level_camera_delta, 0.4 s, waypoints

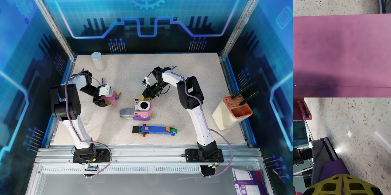R -35 907 505, -76 50 -42, 46 86 21, 0. L -254 902 501, 59 81 -1, -2 0 -100, 64. Camera 951, -1 87 49, 100 2 0

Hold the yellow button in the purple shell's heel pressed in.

R500500500500500500500 L494507418502502498487
